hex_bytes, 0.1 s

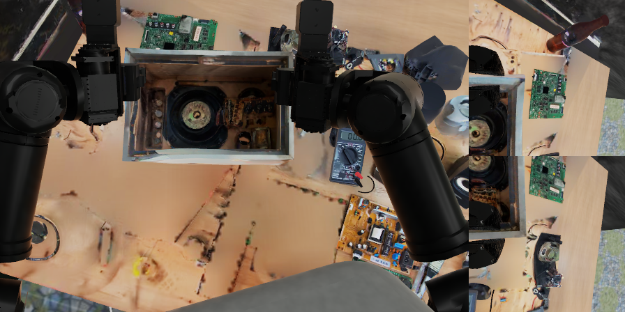R 100 754 446, -4 80 60, 100 5 -1, 9. L -192 739 446, -3 80 60, 100 4 0, 10. Camera 975, 0 93 36, 100 0 0

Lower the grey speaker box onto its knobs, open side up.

8467FE86F8057C27FCFFF84480486E80A7BA7FDFFF
